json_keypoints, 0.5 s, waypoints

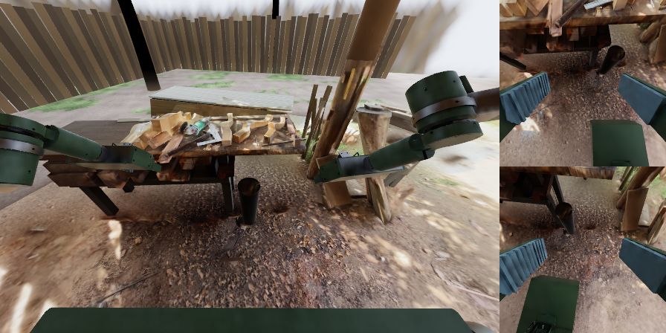R 493 -250 203, 56 8 -82, 16 -99 1, 86. L 526 343 212, 60 -1 -80, -2 -100 0, 86. Base. Head 0 40. Camera 138 1 544, 77 0 -64, 0 -100 0
{"right": {"points": [425.3, -260.0, 302.0, 484.5, -197.6, 202.9, 501.1, -302.3, 203.6]}, "left": {"points": [453.9, 344.1, 307.7, 525.1, 289.8, 211.9, 527.3, 395.4, 211.9]}, "base": [0.0, 0.0, 0.000], "head": [0.000, 0.699]}

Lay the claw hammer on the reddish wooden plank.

{"right": {"points": [467.6, -181.8, 306.6, 538.9, -128.0, 210.5, 540.0, -234.0, 210.5]}, "left": {"points": [458.7, 339.6, 307.6, 530.8, 285.9, 212.1, 531.5, 391.6, 211.7]}, "base": [0.0, 0.0, 0.002], "head": [0.000, 0.697]}
